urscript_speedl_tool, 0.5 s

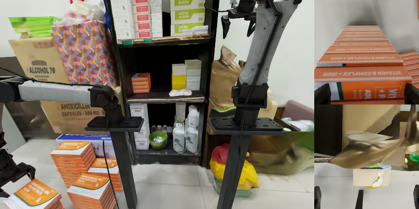R 352 -41 644, 5 89 44, 100 0 -10, 98. L -612 512 366, 5 100 1, 42 -3 91, 75. Camera 788, -2 39 92, 100 6 0

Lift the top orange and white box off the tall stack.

speedl(in_tool([0.000, 0.000, 0.000, 0.00, 0.00, 0.00]), a=5) # right
rq_move(0) # right
speedl(in_tool([-0.037, -0.014, -0.045, 0.21, -0.01, -0.03]), a=5) # left
rq_move(59) # left
